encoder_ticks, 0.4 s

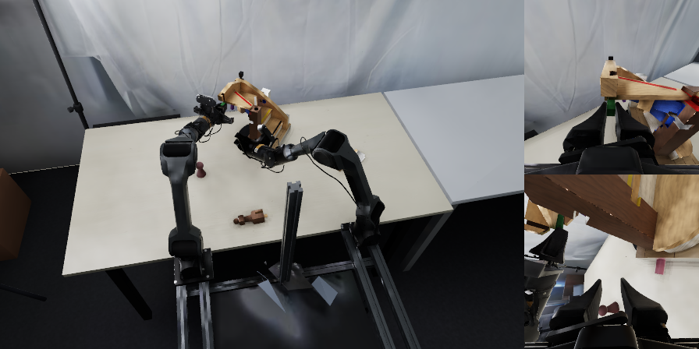R joints 47 121 -68 35 -24 45, 417 67 117, 78 45 -43, -14 -54 -83, 30. L joints -8 119 -76 51 -35 -41, 551 113 201, 79 -58 -21, -59 -81 1, 11. Camera -560 166 1146, 62 -12 -78, -18 -98 0
2580,3421,1278,2443,1770,2557,30,1952,3400,1186,2630,1645,1579,11

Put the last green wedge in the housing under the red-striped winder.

2580,3421,1278,2443,1770,2557,30,1946,3417,1150,2645,1660,1559,0
